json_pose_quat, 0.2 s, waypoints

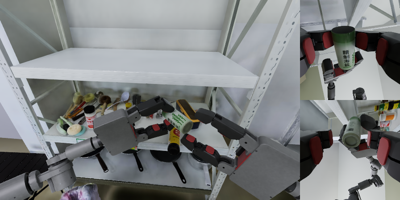R 520 -153 290, 54 81 22, 1 26 -97, 106. L 595 -93 309, 31 -92 25, -23 19 95, 25. Base. Camera 130 0 623, 87 0 -50, 0 -100 1
{"right": {"position": [0.520, -0.153, 0.290], "rotation": [0.762, -0.583, 0.220, -0.176], "gripper": 0.106}, "left": {"position": [0.595, -0.093, 0.309], "rotation": [0.769, 0.609, 0.049, 0.190], "gripper": 0.025}, "base": [0.000, 0.000, 0.000]}

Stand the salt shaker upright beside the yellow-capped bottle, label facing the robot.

{"left": {"position": [0.607, -0.064, 0.322], "rotation": [0.769, 0.609, 0.049, 0.188], "gripper": 0.016}}
